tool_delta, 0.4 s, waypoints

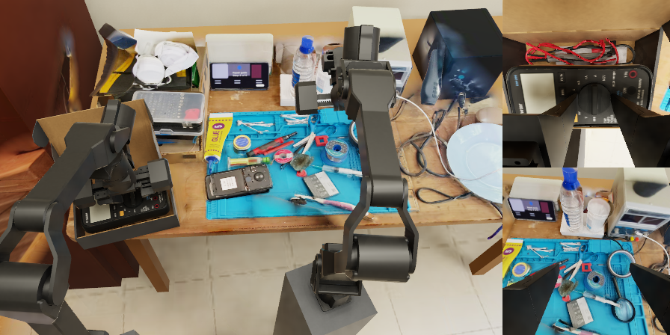R 176 653 591, 1 77 63, 100 -5 5, 86. L -254 778 429, -4 99 13, 97 0 25, 37. Camera 859, 0 84 54, 100 0 0

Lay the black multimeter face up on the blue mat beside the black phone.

R500500500 L504499470499499500463
